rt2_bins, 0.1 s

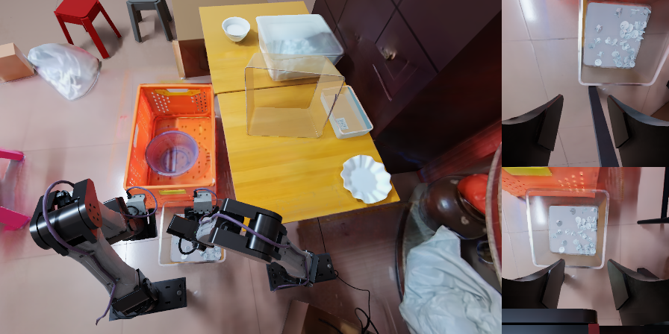R 218 64 -93, 58 -2 -81, -6 -100 -2, 65. L 226 284 -137, 32 -8 -94, -4 -100 7, 65. Camera 2 -6 844, 41 -14 -90, -16 -98 8

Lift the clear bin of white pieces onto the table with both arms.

0 124 124 107 127 127 128 72 126 128 112 127 129 127 66
